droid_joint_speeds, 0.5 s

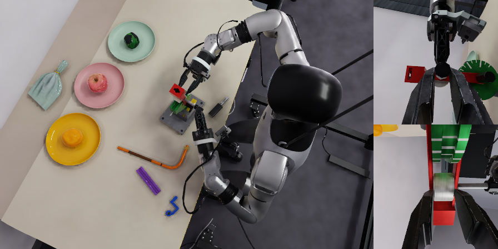R joints -86 -68 96 1 -93 19 -42, 306 -21 181, 18 96 -23, -98 19 -1, 24. L joints 1 28 -6 -29 45 -34 -10, 238 22 176, 56 -81 18, -5 -24 -97, 15. Camera 153 304 972, 12 -27 -96, -91 -40 0

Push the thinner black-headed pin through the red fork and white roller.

[0.00, 0.00, 0.00, 0.00, 0.00, 0.00, 0.00, 1.00, -0.09, -0.01, -0.02, 0.08, -0.01, 0.01, -0.01, 1.00]
